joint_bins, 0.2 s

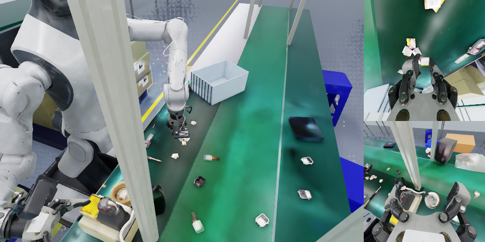R joints -95 -71 148 -119 -14 -47 73, 357 -440 290, 89 37 -27, 38 -92 -2, 121. L joints 1 -54 20 -103 10 7 -65, 342 139 54, -1 0 -100, -88 -48 0, 20. Camera 639 -533 803, -27 69 -67, 93 37 0

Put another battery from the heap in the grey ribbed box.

128 128 128 128 128 128 128 255 113 141 116 112 111 145 111 0
